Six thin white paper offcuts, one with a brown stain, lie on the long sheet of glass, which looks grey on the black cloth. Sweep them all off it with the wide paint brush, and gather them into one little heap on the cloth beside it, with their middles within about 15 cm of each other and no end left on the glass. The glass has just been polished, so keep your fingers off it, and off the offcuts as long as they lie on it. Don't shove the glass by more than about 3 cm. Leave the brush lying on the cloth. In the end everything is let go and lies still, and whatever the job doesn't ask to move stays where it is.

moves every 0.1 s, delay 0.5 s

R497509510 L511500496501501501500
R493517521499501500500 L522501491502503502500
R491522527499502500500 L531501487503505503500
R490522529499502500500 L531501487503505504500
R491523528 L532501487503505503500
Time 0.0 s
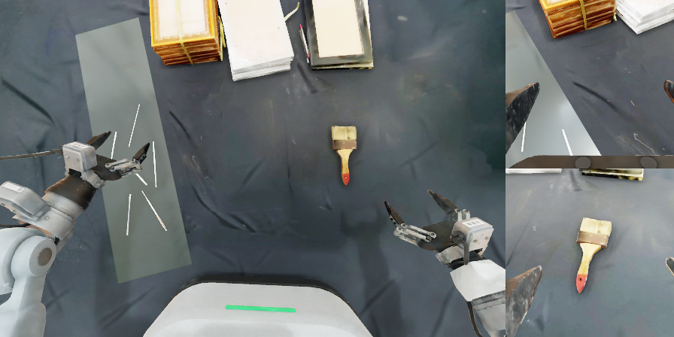C583 R587625248477560577596500529102e611529115 L424615284521557579596502474101e412563134

R494514519500501500500 L521501492502503501500
R495516518499503500500 L520502492502503502500
R493522522498503500500 L525501491503505504500
R490523527499503500500 L533502487503506504500
R494515518 L520500492502504503500
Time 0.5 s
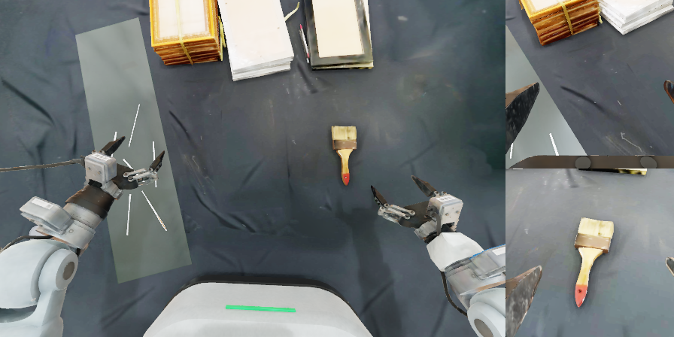C583 R583635260479561576596501526102e610541123 L436615279523554581594509467101e414561129

R493516517498502501500 L522501492503504502500
R494522522497503500500 L526500492505506505500
R492524528498504500500 L533503488504507505500
R494516518499503500500 L521501492502504502500
R494517516498503500500 L520501493503505502500
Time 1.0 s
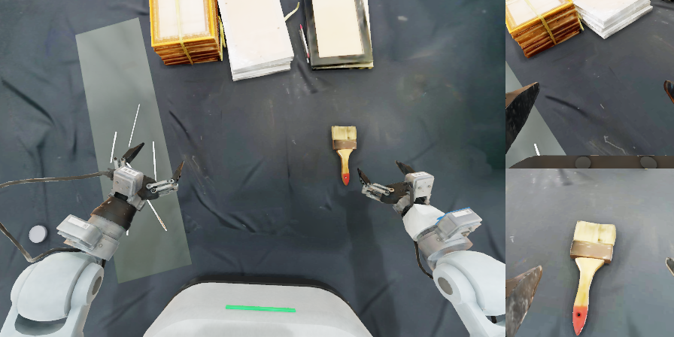C583 R580644270482562576598501522102e605553133 L448616274526552582591515461101e416559125

R494524520497505500500 L524500493505507505500
R492524523498505500500 L528504490504507506500
R494517516498503500500 L519503492503504504500
R496516511498503500500 L515502494502504502500
R498517509498504500500 L514503495502504503500
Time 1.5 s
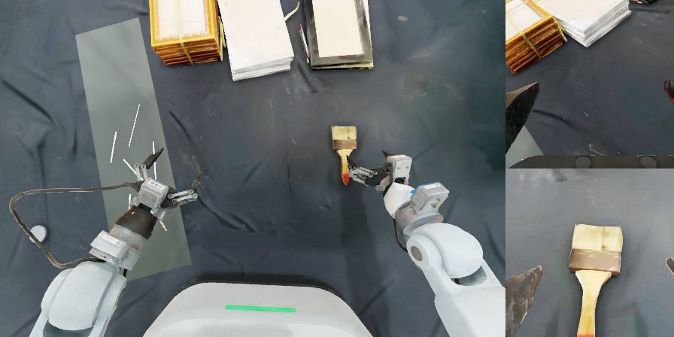C583 R579654280487566574599502516102e599563142 L459615270530546583586526455101e416558123

R496517507497504500500 L513502496502504503500
R498513506498503500500 L511501497502503502500
R498509506 L507501498502502502500
R499509504499502500500 L506502498
R498508504 L506501498501502501500
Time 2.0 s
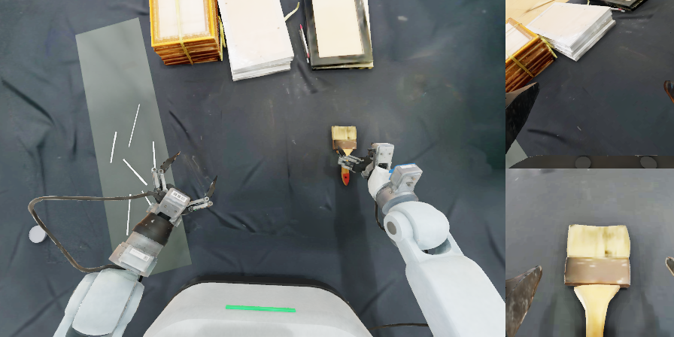C583 R576664288492568573600502509102e593570151 L469617266534543583579535449101e416558123

R497507504499501500500 L506500499
R499507503499501500500 L505501499501502501500
R498507503499502500500 L505501499501502502500
R498505502 L503501499
R498502501
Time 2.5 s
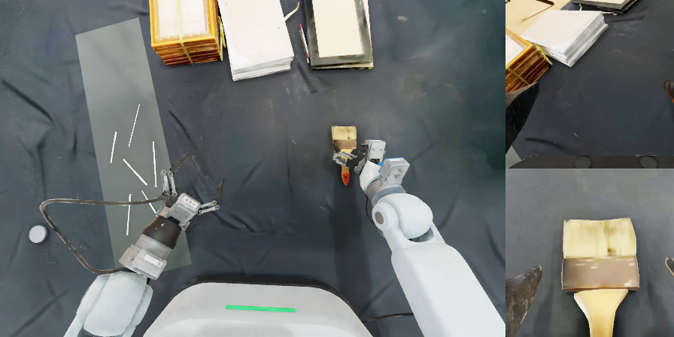C583 R576669290495570571600503505102e589573155 L473617265536542583576538447101e416558123

hold
hold
hold
R500505499
R500508499
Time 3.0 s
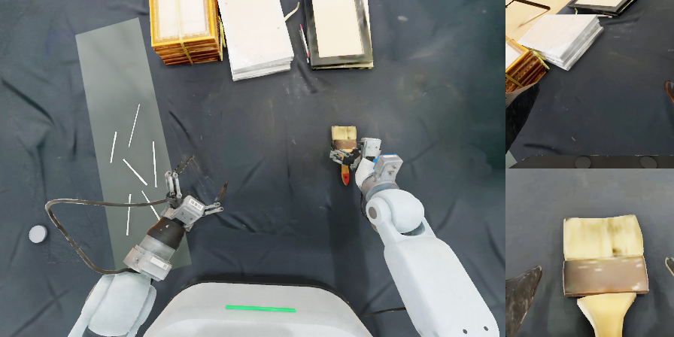C583 R575671291496571571600503503102e586575157 L475617264538542583574540446101e415558123

R499509498
R499505499
R499505499
R499506499
R499507498
R499507498
R499504499
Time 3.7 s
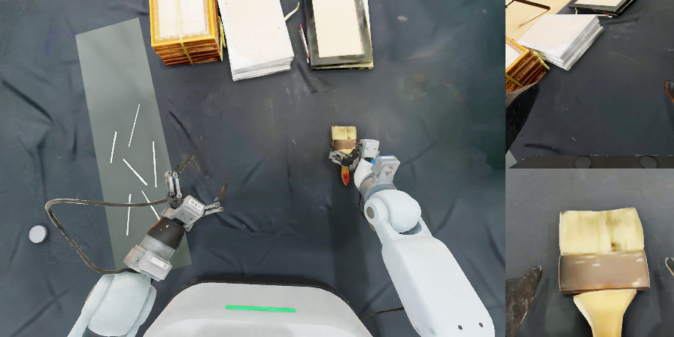C583 R576674291497571570600502502102e586575158 L475617264537542583574540446101e415558123

R499502499
hold
hold
R498500500500499500460 L509501498502502501460
R498500500500499500460 L519501496504504503460
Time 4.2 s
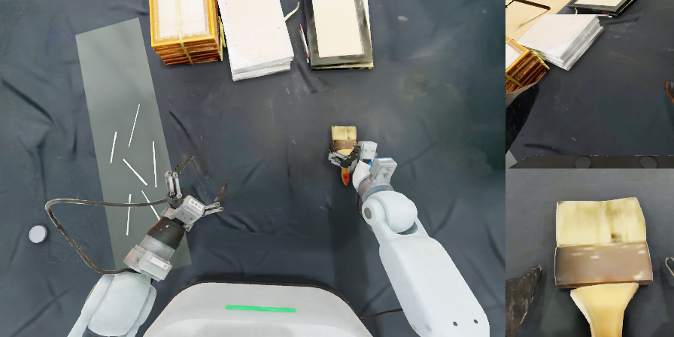C583 R576677290497571570600502502102e585575158 L475617264537542583574540446101e415558124

R500500500500500500460 L527504494504507505460
R501500500500500500460 L530504494505508506474
R500489500500500500460 L528503495506509507486
R499479500499500500460 L526505495506509507494
R494468501496500499490 L521504497506508506500
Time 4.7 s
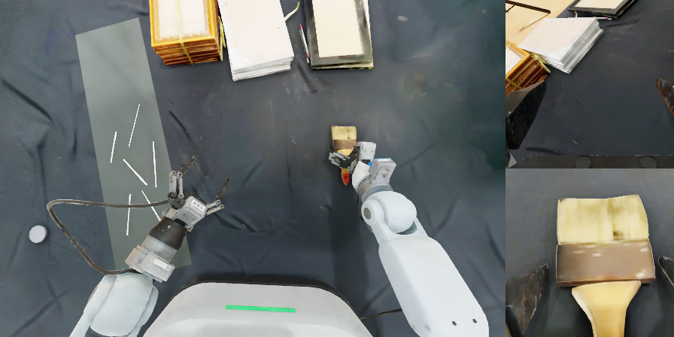C583 R575677290496571570600502503078e586575158 L478617263539540583571544446072e415558124

R489464501492500497490 L518504497504507504500
R486462503493500498490 L514503498503506504500
R481464504492500498490 L514503498504506505500
R476467503490500496490e539486538 L515503498505507505500
R476470505492500498490e563472555 L513503498504506504500
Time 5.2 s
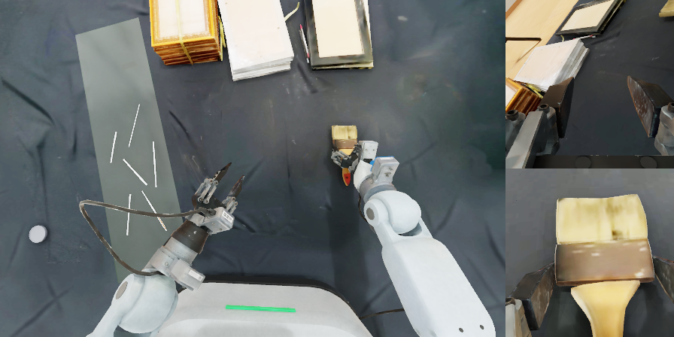C583 R575672289497574567600502503078e587575158 L492618260547535581556559442046e415560128

R478475500490497494490e560466567 L512503499504505504500
R470477497489497494490e536471570 L514503499504506505500
R467478501491496496490 L513503499503506505500
R468481502492497496490 L513502500504506505500
R468484501492499496490 L514503499504507505500
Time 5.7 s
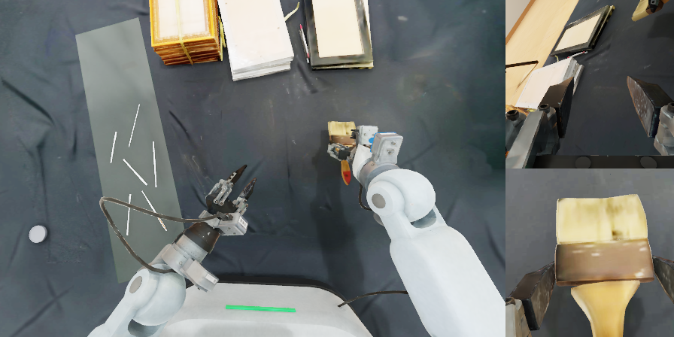C583 R567657288501585553600499500078e593572167 L499619259553533578544568441046e413562132

R466485501493498497490 L514503499504506504500
R466488500493498497490e483494539 L514503500504506504500
R466490500494499497490e478498535 L515504500504506505500
R466491501495500498490 L515503501504506505500
R467493499496500499490 L518504502502505503500
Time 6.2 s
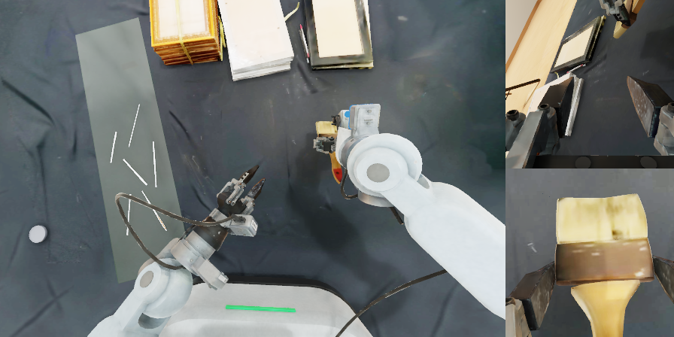C583 R552649286506594535600492502078e605562194 L506620258558531575532576443046e413564136

R468495498497500499490e480497524 L520504503501503502500
R471496497e486492525 L519504503501502502500
R481496501 L515504501
R491498501 L513504503
R498500499e504487514 L513503504
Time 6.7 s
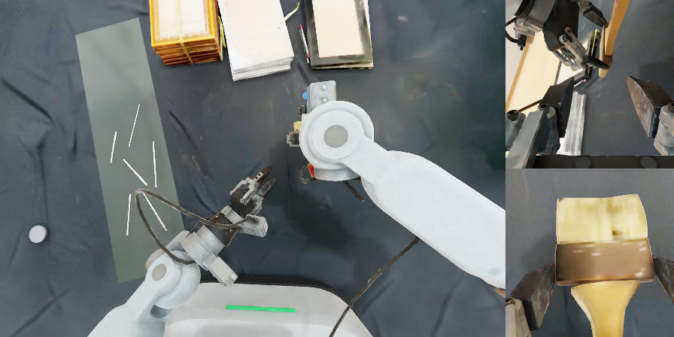C583 R535644286510597524599489504078e596561211 L513621259563531571520582447046e413567141

Re507483518 L512503504
R503498503 L509503503
L508503502
Re504486513 L507503502
Re505480518 L507503502
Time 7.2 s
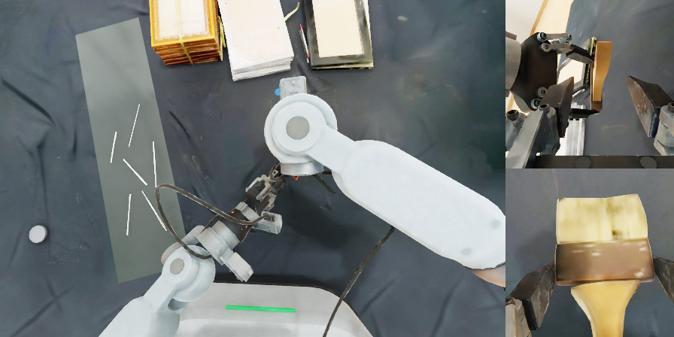C583 R525643284509597522599490504078e591559218 L521622260564531570518583448046e417570144

R503499503 L507503502e499503508
L506503502e498502508
Re503486512 L503502500
Re503486513 L500502499
R503499502
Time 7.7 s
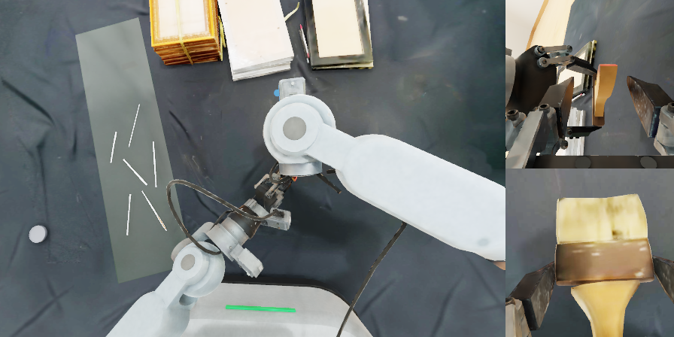C583 R526643285510597523599489504078e593554224 L525623261564531570518583448046e420572146

hold
hold
hold
hold
hold
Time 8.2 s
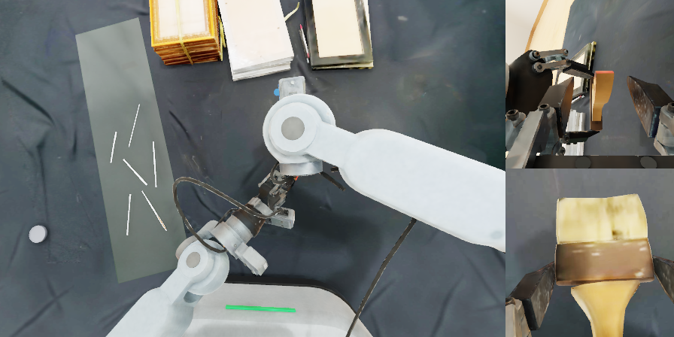C583 R526643285510597523599489505078e594550227 L527623262564531570517583448046e420573148

hold
hold
L500500500501501500460
L500499500501501500460
L500500500500500500466
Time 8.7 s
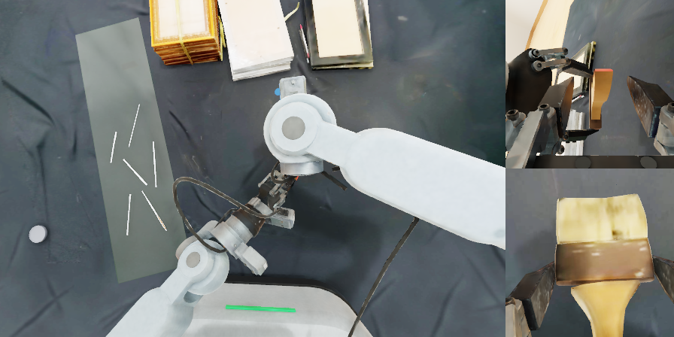C583 R526643285510597523599489504078e595549227 L527623262564531570517583447046e420573148

L501499501500500500485
L501500500500500500490
L501500500500500500490
R499499500499500500524 L500500500500500500490
R499499500499500500524
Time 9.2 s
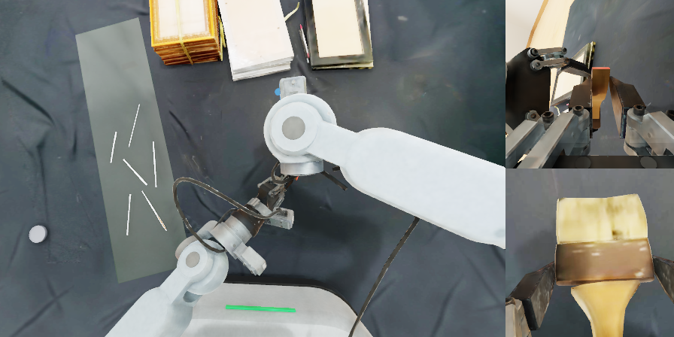C583 R527643285510597522599489504078e595549228 L526623262565530570517583448011e420573148

R499496500500499500521e502485512
R499495498500499500508e503480516
R503481496
R504470491
R501477493 Le495500504
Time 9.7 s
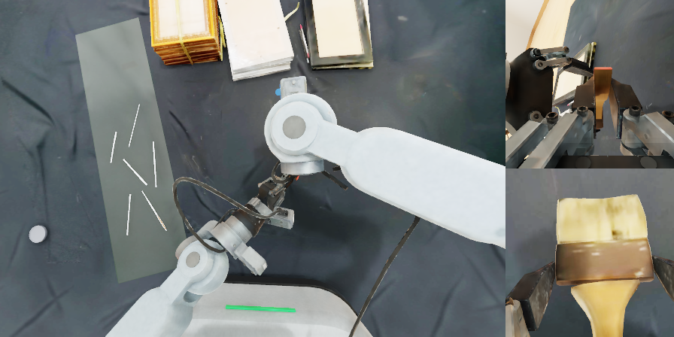C583 R526642285510597522599489504094e595548228 L526624262565531570517583447011e420573148

R507481494502495505500e526472501 L487498496499499499490e487494497
R517479490504491509500e546463490 L473497491497498498490
R523482491505490507500 L465497488496496497490
R515490490503491507500 L465496488496495496490
R513494490502492507500 L466496487496495496490
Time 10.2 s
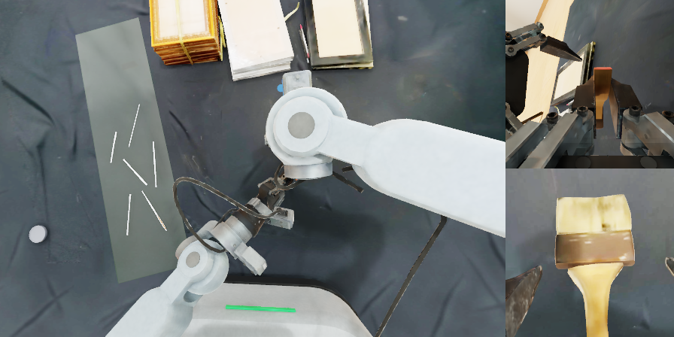C583 R527634283510597523599489505101e601540230 L527623262564531570518583447011e418572147

R512497493502496504500 L476497492497497497490
R510499492501495504500e518483488 L476497492497497497490
R510498492502493506500e522479484 L470496490496495496490
R518496495503493506500 L465498487495494495490
R512499494501495504500 L477498491496496497490
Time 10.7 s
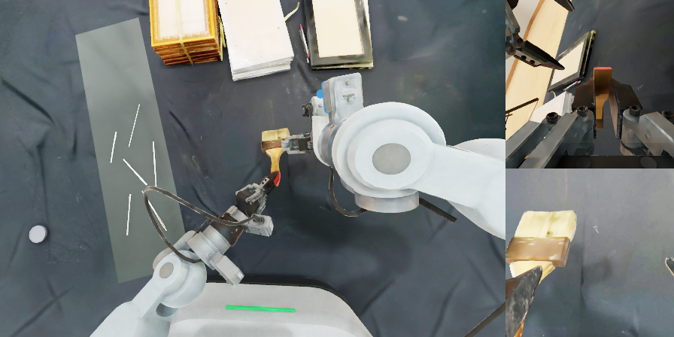C583 R534626281492595531598502520101e617528223 L511622257562532572525578443011e410566141

R511500494501496504500 L476499492496496497490
R510498494503494506500 L470497490494494494490
R516500493503493506500e517480478 L463499487493494495490
R511502493501496504500e510484488 L476498491496496497490
R512500496501496504500 L476498492496495496490
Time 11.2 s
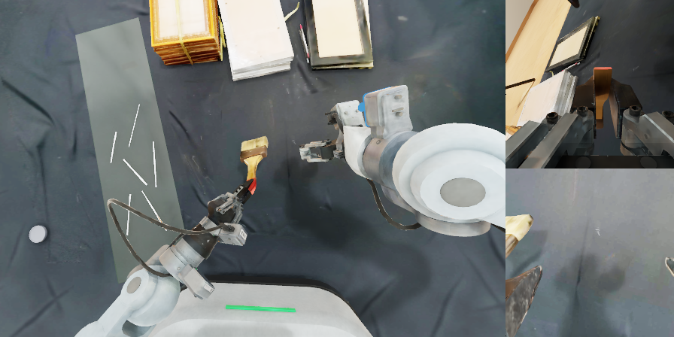C583 R540625278480592534595510529101e627520213 L497621253558534574534572440011e403558134

R511497497503493506500 L471497490493493493490
R518499496503493506500 L464499488492492494490
R512502497501497503500 L480499492496496497490
R513502498501497504500 L480500492495496496490
R511498497503493507500 L472499490492492492490
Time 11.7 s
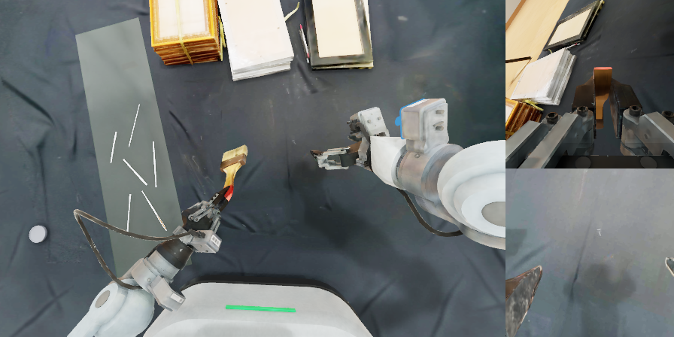C583 R542623276466587536589518541101e634513204 L484620249555536576547562437011e398549129

R518501497502494505500 L470500489493493494490
R516500496503493507500 L471500488492493494490
R515498497504492509500 L468500488490491492490
R517502497502495505500 L476500491493493494490
R514499498502494505500 L476501491493493494490
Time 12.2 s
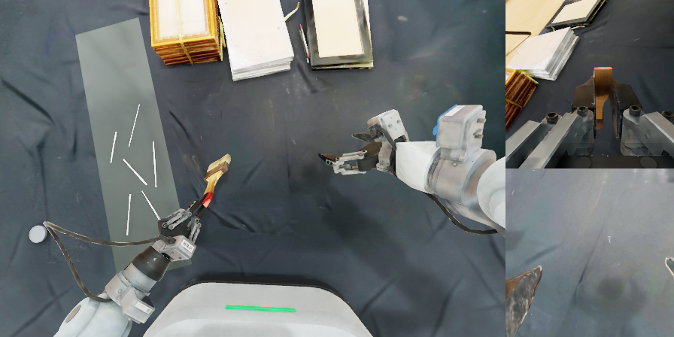C583 R547621276452580537581524553101e637509196 L469619245549541577561548436011e394541124

R512494497504491509500 L470501489490490491490
R514499499502495505500 L479501492493494495490
R514500499502495505500 L480501492493494494490
R509492498504491509500 L474501491490490490490
R513491499505490510500 L469503489488489491490
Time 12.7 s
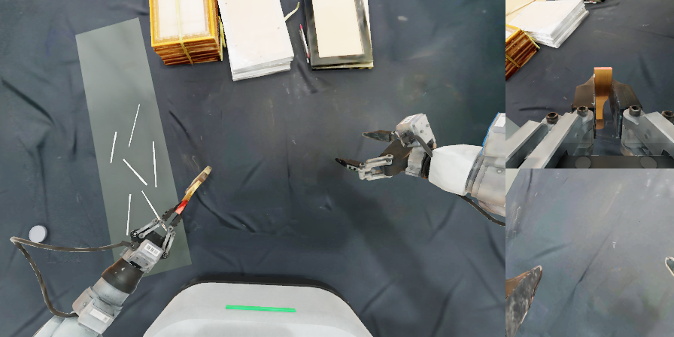C583 R551618274437570533568530566101e639506190 L455619241543546577574530440011e390531120

R510488500505490510500 L471503489488489490490
R509485501505490510500 L473503490489489490490
R507480502505490510500 L474505490489489490490
R506480503504492508500 L475506490488489490490
R504481503503494506500 L475506491488489491490
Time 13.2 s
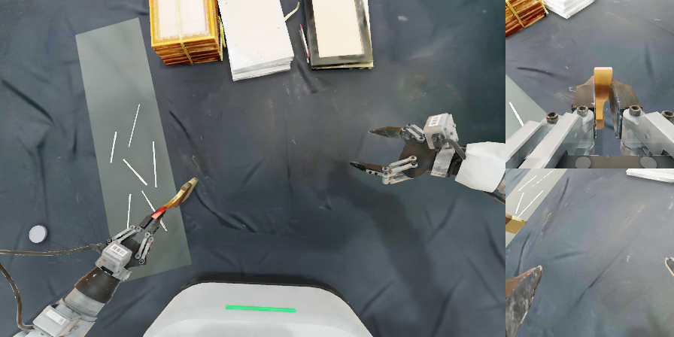C583 R555612272421555527551534579101e639506189 L440621237538554575587507451011e389524118

R502489504502497503500 L477507492488490490490
R501497504 L478508492488489490490
L479510493489489490490
L483509494490490491490
L488507496493494495490
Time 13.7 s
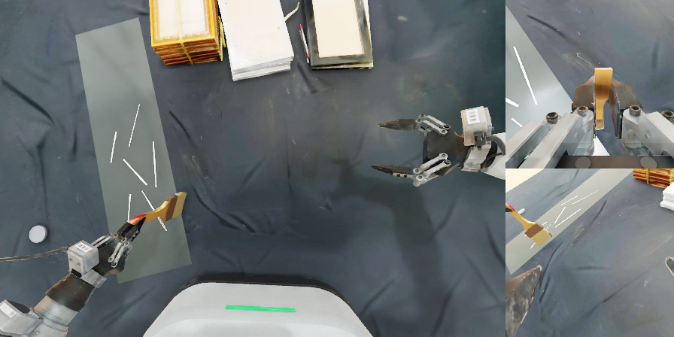C583 R557601271409539516530533589101e639508192 L426623234533564569594482472011e388518116

L493506499497496497490
L495508499497497497490
L496509498497498497490
L497508499498498498490
L497508499498498498490
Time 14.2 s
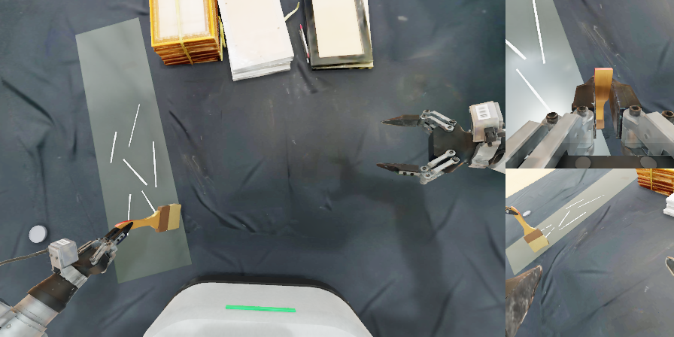C583 R557601272409539516529532590101e638508193 L417627231532572562593464494011e388517115

L498507499498498498490
L498507499498498498490
L498506499498499498490
L499503500
hold
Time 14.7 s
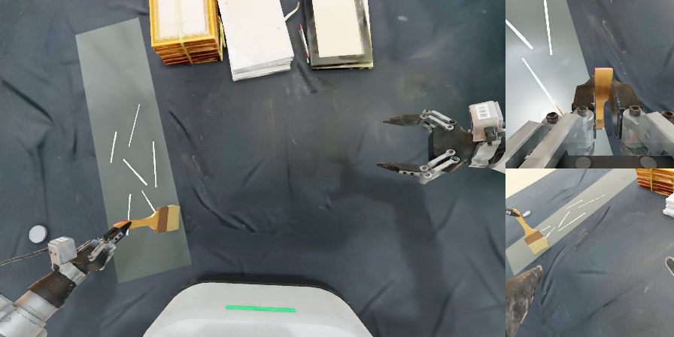C583 R557601272409539516530532590101e638508193 L414631230532573561592460499011e388519116

hold
hold
L501503500
L501505500
L501507499
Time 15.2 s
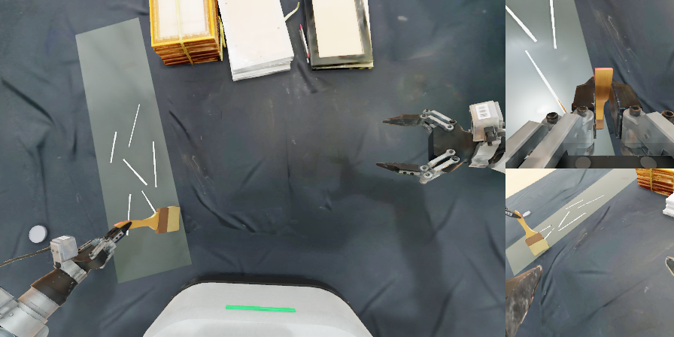C583 R557601272409539516530532590101e638508193 L413633230532574560591459502011e388520117

L500500500
L500500500500500500490
hold
hold
hold
hold
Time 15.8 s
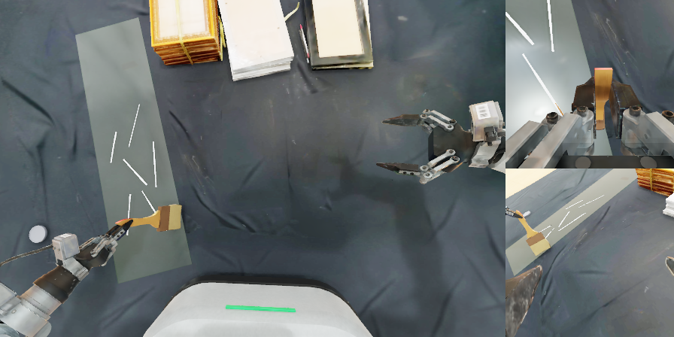C583 R557601272409539516530532590101e638508193 L414633231533573560591458501011e388521117

L486504499
L472506499499499501490
L460505498
L457504495
L465504494
L465505494
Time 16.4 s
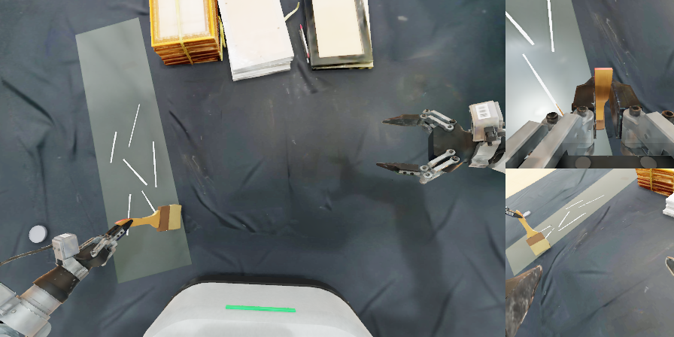C583 R557601272409539516530532590101e638508193 L413633231534572560590457500011e387521118

L461504493
L464504494
L464504495
L461504495498500501490
L464504496
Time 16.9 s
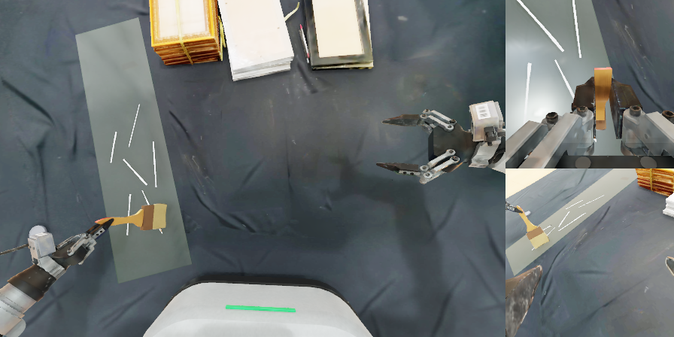C583 R557601272409539516530532590101e638508193 L398634232534572561590457501011e385521120

L464504496
L462504495499500501490
L464504496
L463504497
L461504496499500502490
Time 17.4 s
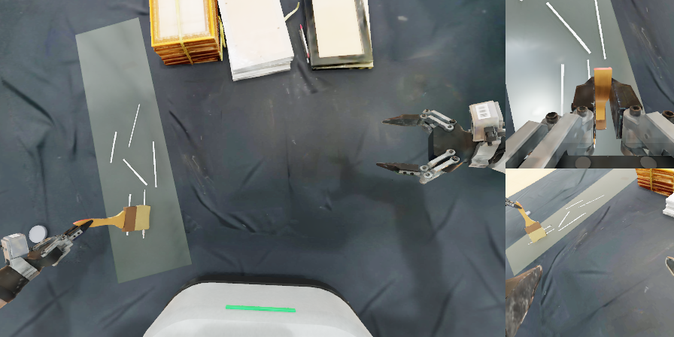C583 R557601272409539516530532590101e638508193 L382634231534572560590457500011e382520124

L466504496
L466504496
L463504496
L466504496
L470506496
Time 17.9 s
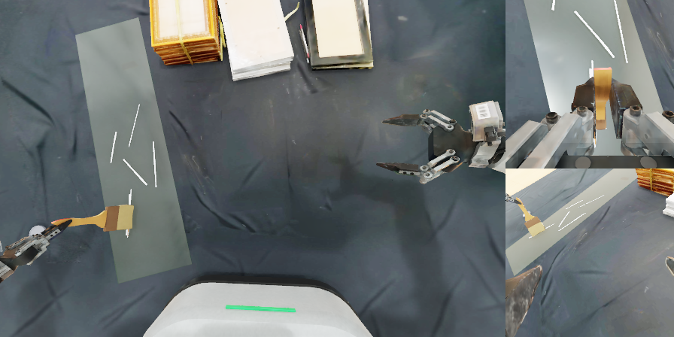C583 R557601272409539516530532590101e638508193 L367634231535572560590457499011e378522130

L471507496
L466506495
L466505495
L468505495498499502490
L471504496
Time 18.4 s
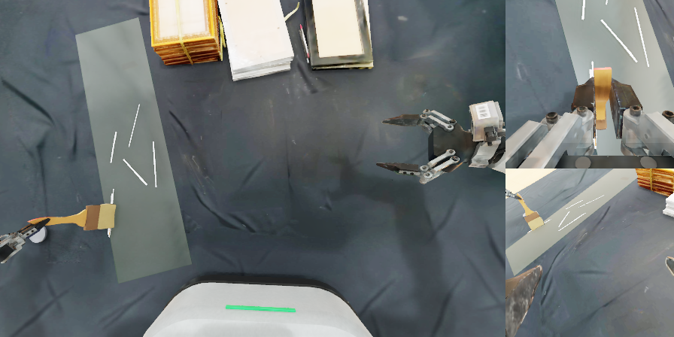C583 R557601272409539516530532590101e638508193 L353634232535572560590457499011e375524138

L479493496
L488482496
L506465498
L520453502
L518469502
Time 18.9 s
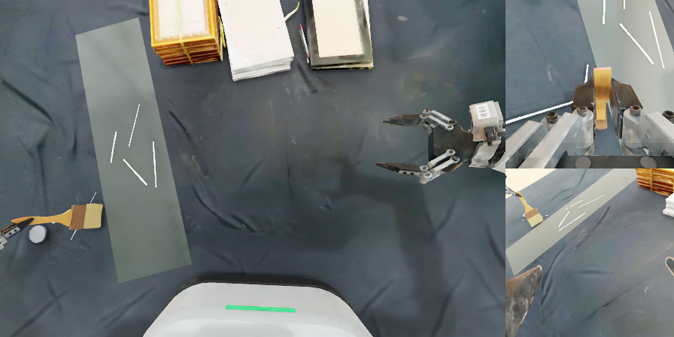C583 R557601272409539516530532590101e638508193 L340634232535572560590457499011e373526144

L509488502
L502498501
hold
L500499502
L500499501
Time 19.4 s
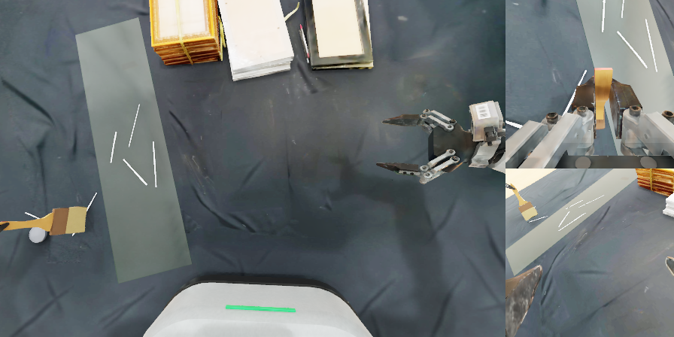C583 R557601272409539516530532590101e638508193 L341620231533574559591459500011e372517139

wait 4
L511500509500499500490
L521501518
L531500524
L531500525501500499490
L532499525
L520499516
L520499516501500500490
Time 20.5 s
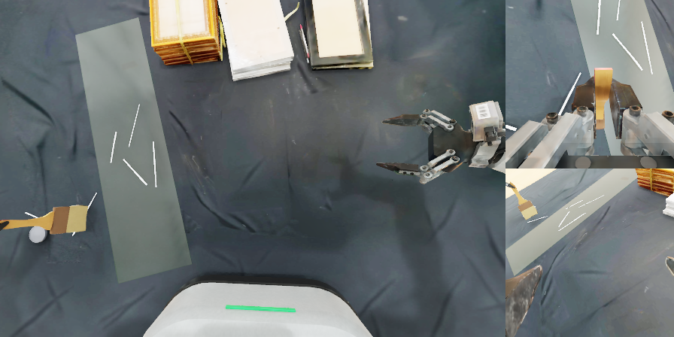C583 R557601272409539516530532590101e638508193 L345621234532574559591459502011e373516136

L524502520
L533500526501499499490
L521499517
L521499515
L524502519500499500490e500504503
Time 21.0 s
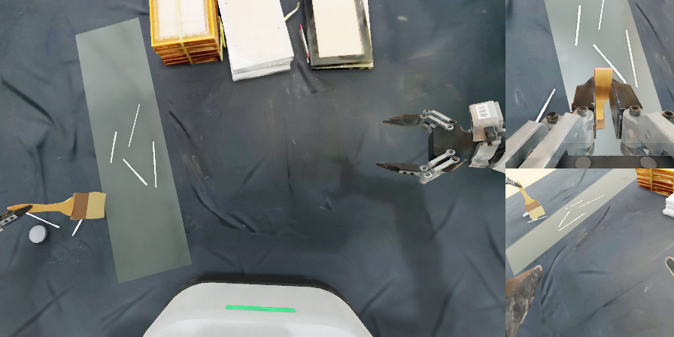C583 R557601272409539516530532590101e638508193 L356622243531574559591459503011e375519134

L532500525501499499490e499505505
L522500515
L521500515500500500490
L524502520500498500490
L533500526501499499490
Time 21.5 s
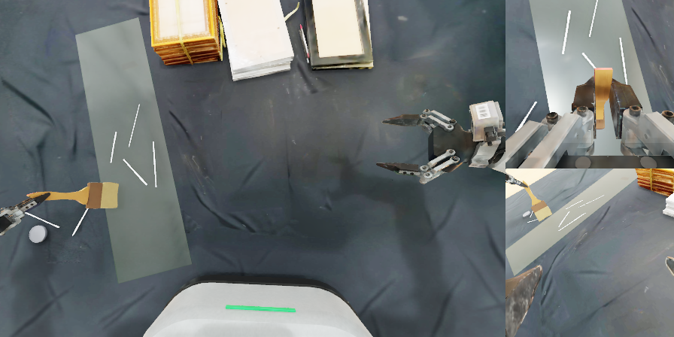C583 R557601272409539516530532590101e638508193 L368622252530574561591459506011e376522134

L521500515e496501507
L521500516501499499490e496500508
L524504518500497500490
L533503523500498499490
L522500516
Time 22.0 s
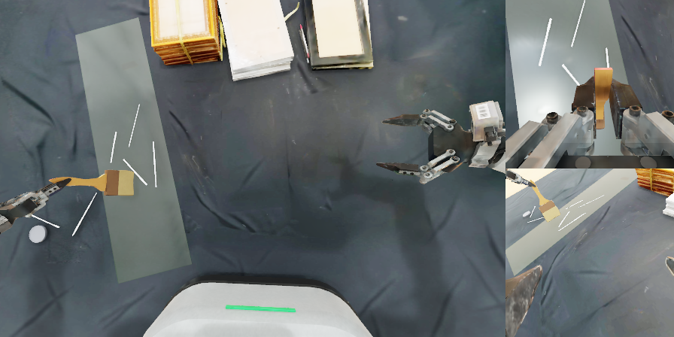C583 R557601272409539516530532590101e638508193 L380623261528574561591459508011e376526136

L520502516501499500490
L523507519e499511514
L533507523501498499490e499514518
L522514517
L514521510
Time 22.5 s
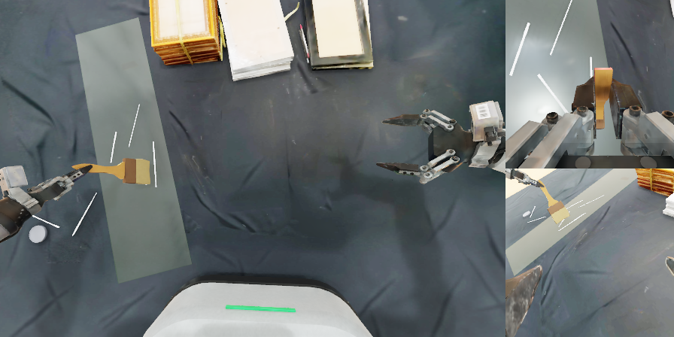C583 R557601272409539516530532590101e638508193 L392624269527574562590458511011e377531140

L498522502
L490517500500499500490
L479509495500493500490
L472506488499488501490
L467505481499486501490
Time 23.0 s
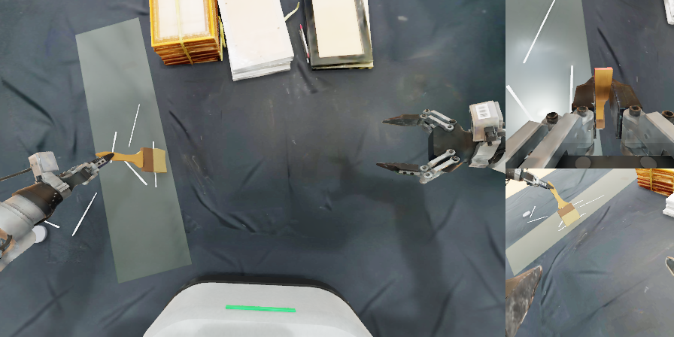C583 R557601272409539516530532590101e638508193 L402631276524574563590459514011e378536145

L466504479499486501490
L472505481499489501490
L472505481499490501490
L468505478498489500490
L472505479498491501490
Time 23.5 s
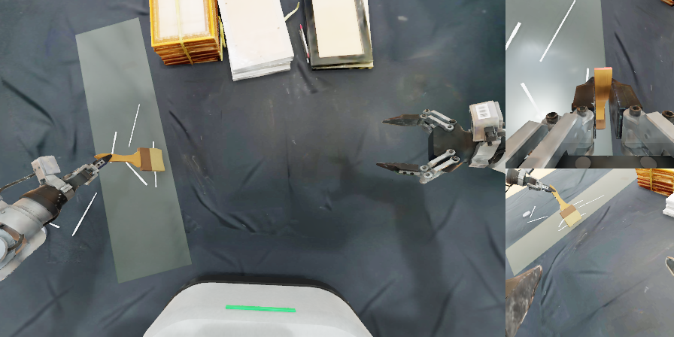C583 R557601272409539516530532590101e638508193 L392633274516572567587457525011e381539142

L472504478498491501490
L470505475498491501490
L474505478499493501490
L474505477499493500490
L471505474498493500490
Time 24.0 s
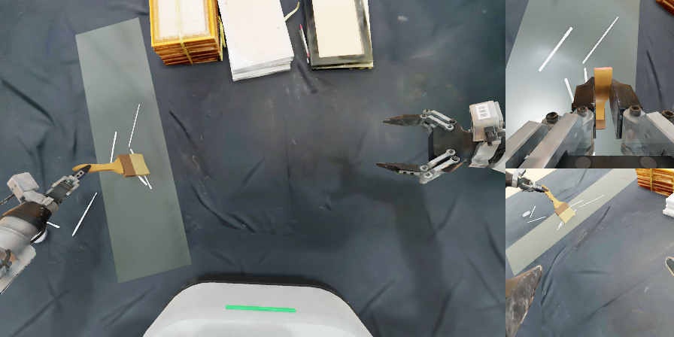C583 R557601272409539516530532590101e638508193 L378633266503572569580457541011e384538134

L474505477498495501490
L474505477499496501490e507499491
L471505474499495501490e508498490
L474505476498496501490
L474505476498497500490
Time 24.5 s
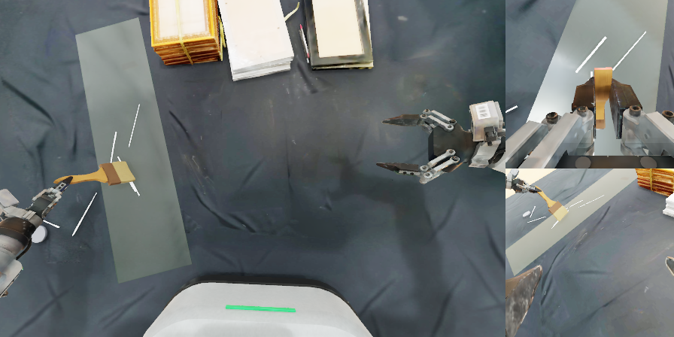C583 R557601272409539516530532590101e638508193 L365633257495573569574457551011e387536128

L471505474498497500490
L474505476498498501490
L477506479
L477508479
L474508477
